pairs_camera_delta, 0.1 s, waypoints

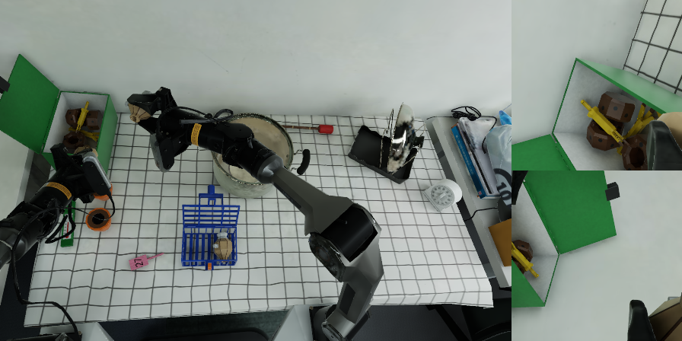R -238 -122 655, -93 -33 19, 7 -63 -78, 46. L -388 -30 755, 4 -55 83, 19 82 54, 23. Camera 864, 16 -45 -88

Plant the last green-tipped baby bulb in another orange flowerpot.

R: position x=+4 y=+19 z=-49 rotation rx=+8.0 ry=+9.2 rz=+5.5 grip=-46 | L: position x=-34 y=+41 z=-18 rotation rx=-6.9 ry=-6.9 rz=-10.4 grip=-23
